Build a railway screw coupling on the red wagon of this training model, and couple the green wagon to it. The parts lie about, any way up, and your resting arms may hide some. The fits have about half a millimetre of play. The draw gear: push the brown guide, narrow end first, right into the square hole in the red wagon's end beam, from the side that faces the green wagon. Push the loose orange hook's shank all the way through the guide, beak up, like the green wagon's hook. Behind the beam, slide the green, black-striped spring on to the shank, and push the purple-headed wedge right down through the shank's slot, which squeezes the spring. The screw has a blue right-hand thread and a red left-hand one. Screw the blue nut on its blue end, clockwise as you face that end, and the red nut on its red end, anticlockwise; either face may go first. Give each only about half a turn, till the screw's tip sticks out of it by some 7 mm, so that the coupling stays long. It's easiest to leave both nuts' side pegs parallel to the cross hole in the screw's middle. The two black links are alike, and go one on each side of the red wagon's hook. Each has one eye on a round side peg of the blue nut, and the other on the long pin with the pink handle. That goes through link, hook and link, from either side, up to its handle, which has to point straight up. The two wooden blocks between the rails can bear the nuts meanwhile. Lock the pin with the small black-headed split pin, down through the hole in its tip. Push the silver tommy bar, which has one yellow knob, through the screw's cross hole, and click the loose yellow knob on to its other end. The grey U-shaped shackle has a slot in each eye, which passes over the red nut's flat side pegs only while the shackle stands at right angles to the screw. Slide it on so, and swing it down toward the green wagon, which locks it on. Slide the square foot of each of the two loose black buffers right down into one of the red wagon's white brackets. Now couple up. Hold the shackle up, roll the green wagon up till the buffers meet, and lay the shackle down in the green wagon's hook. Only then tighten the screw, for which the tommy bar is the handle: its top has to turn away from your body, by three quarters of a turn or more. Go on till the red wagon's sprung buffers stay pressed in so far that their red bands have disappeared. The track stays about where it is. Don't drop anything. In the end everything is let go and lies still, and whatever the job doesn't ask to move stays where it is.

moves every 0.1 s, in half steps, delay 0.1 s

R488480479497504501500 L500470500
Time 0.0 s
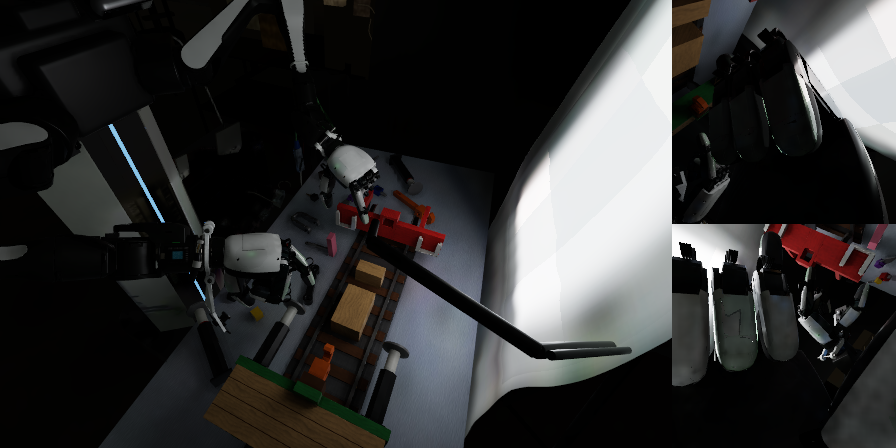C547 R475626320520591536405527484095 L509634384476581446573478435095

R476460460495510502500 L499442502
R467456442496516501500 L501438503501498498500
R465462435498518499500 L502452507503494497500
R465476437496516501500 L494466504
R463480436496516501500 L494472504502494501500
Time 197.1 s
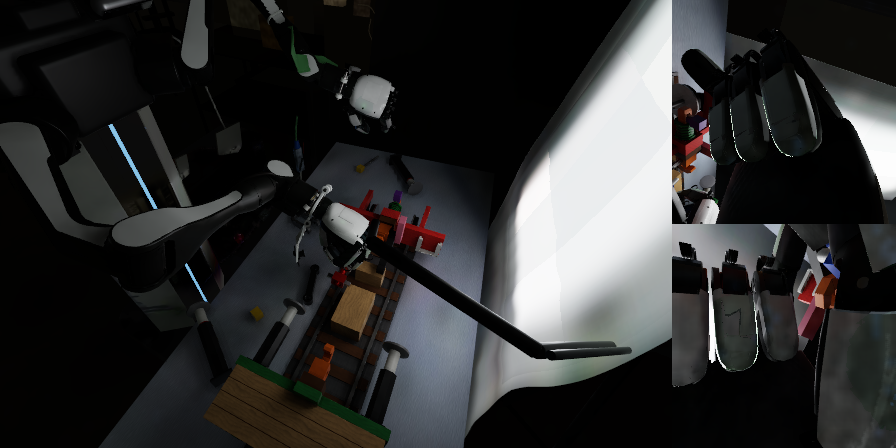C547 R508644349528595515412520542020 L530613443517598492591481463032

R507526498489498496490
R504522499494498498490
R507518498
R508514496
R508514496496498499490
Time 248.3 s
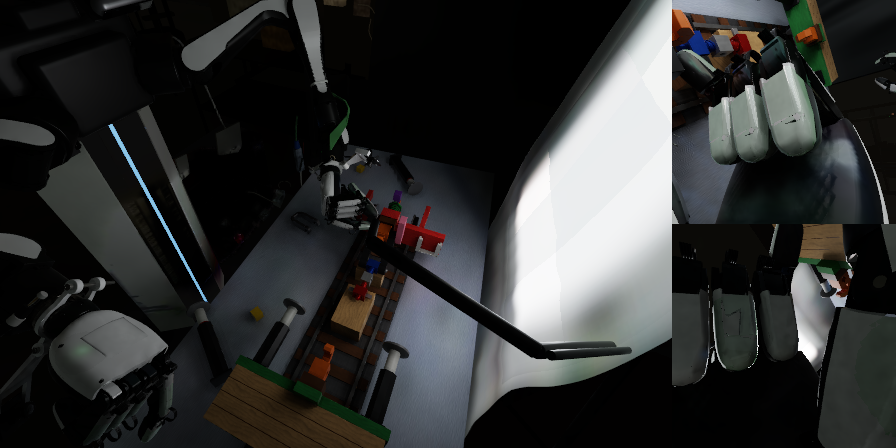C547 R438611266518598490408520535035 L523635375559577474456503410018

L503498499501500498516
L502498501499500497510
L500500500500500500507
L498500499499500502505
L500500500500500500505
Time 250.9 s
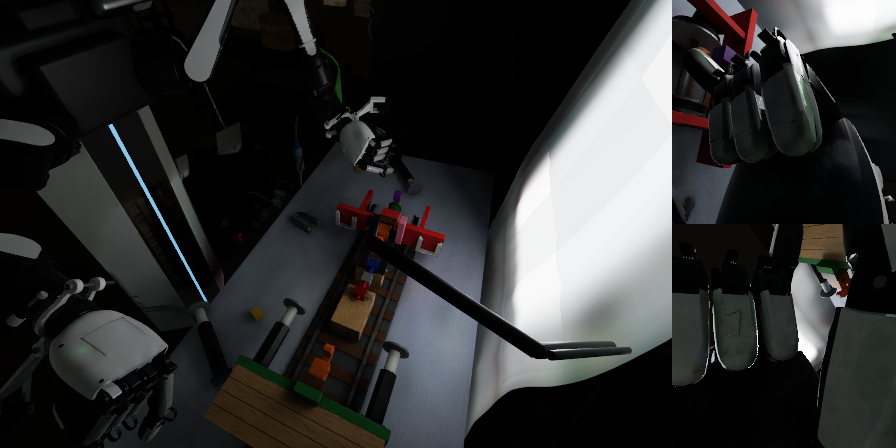C547 R438611266518598490408520535035 L537625420545589502518493402034

L512524570500484506500
L509526567500486506500
L509528567500486506500
L506530568497484508500
L505532565500484506500
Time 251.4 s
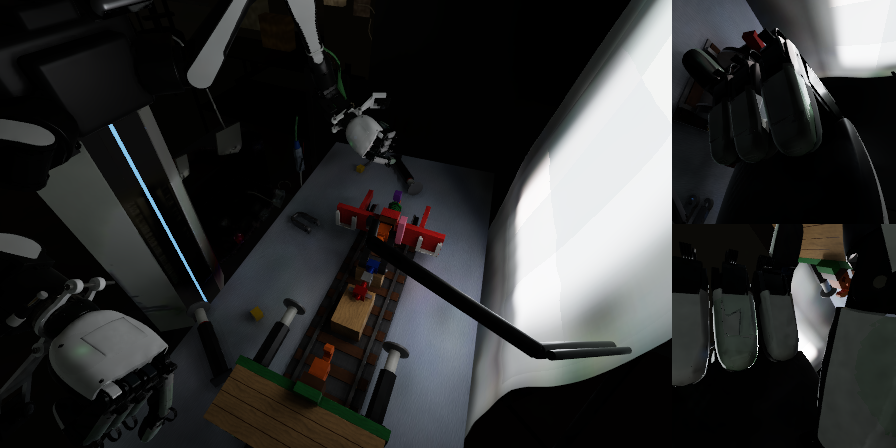C547 R438611266518598490408520535035 L540631438539592507534492406034

L503534565500484506500
L501538566497482508500
L500536568500484506500
L494540566499484508500
L492544565499482508500
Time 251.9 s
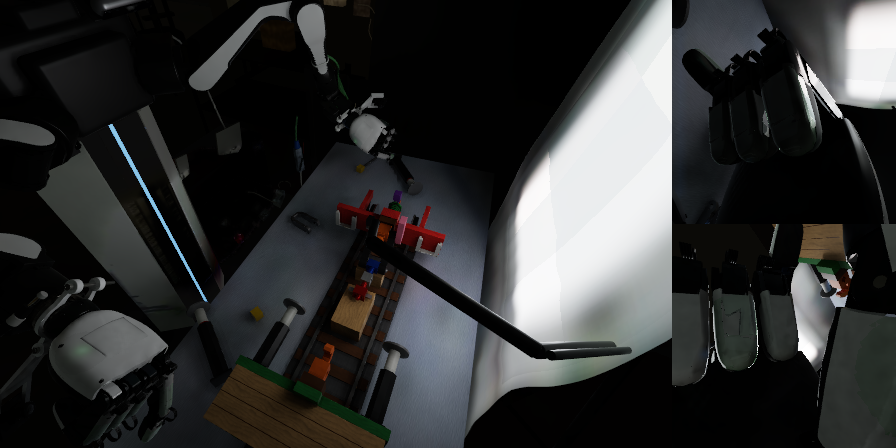C547 R438611266518598490408520535035 L540638452533594510547493412034

L491544563499480508500
L484548560499480510500
L480552559499480510500
L479552556499478508500
L470554545499478510500
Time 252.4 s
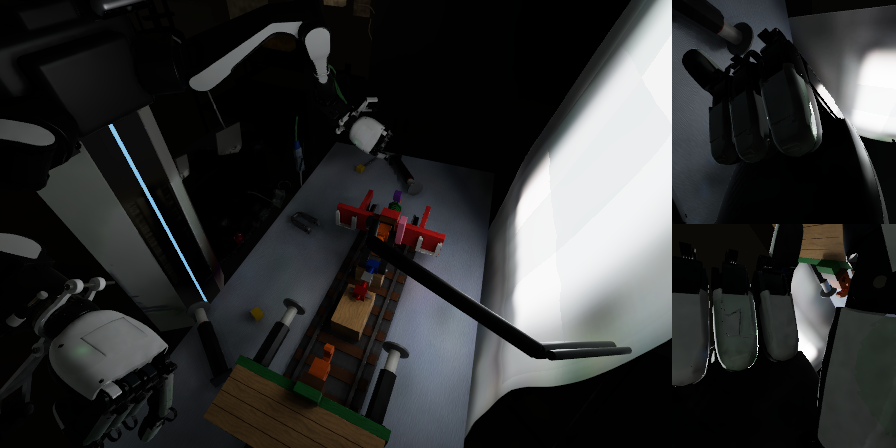C547 R438611266518598490408520535035 L538648466525596514561496421034

L465552533497480509500
L468546525497482508500
L472536520497486508500
L481524512498490506500
L486518504499494502500
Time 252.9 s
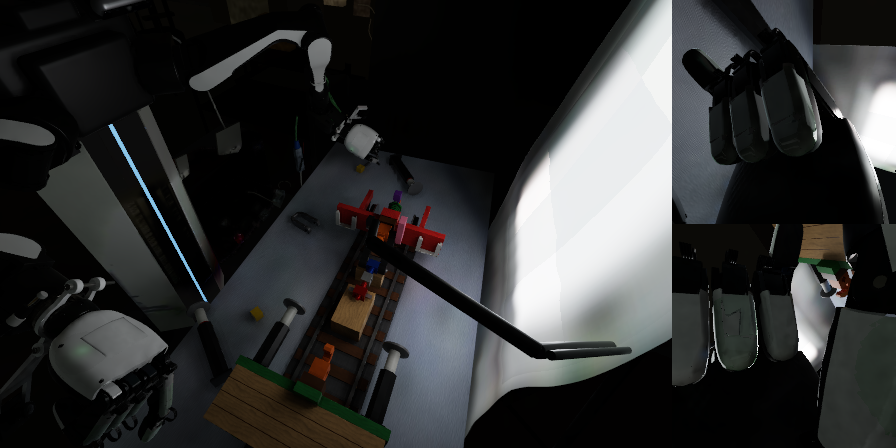C547 R438611266518598490408520535035 L531658474515598516573500431034

L486518497499494502500
L485518495497494503500
L484516497
L486514497
L486514497499496502500
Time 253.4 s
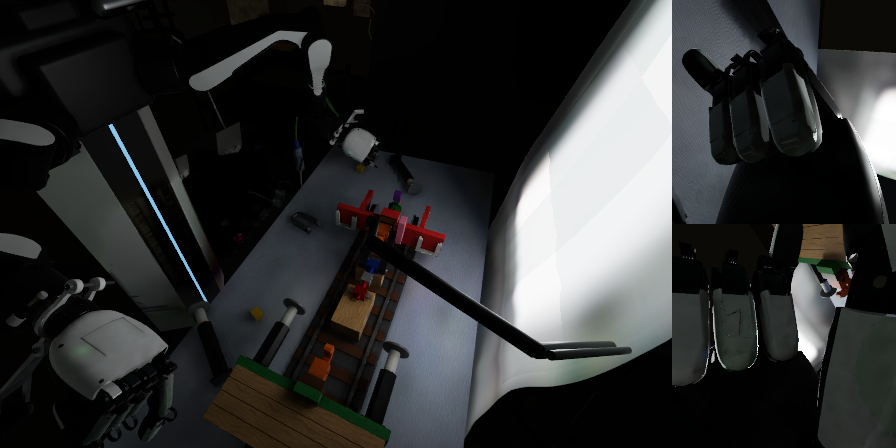C547 R438611266518598490408520535035 L529661474515598516574499433034

L486514497
L489512496
L492508497
L496504499
hold
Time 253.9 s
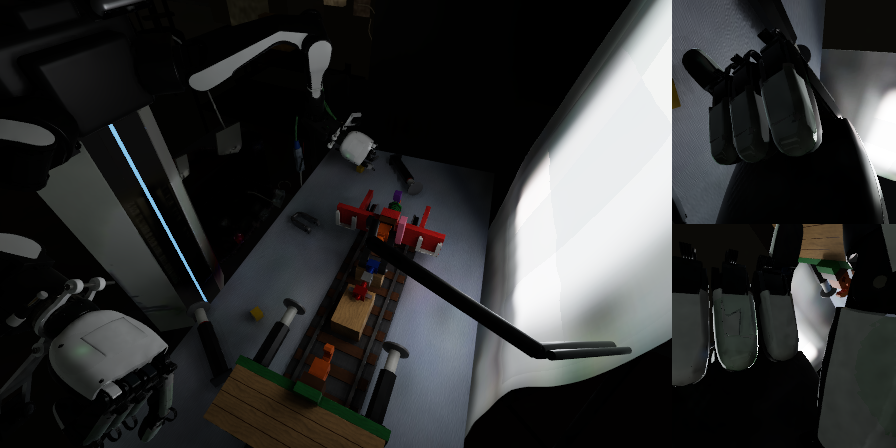C547 R438611266518598490408520535035 L527663473514598516575500434034

hold
L491506495499496502500
L487510489
L486512487499498504500
L489512488
L494508494
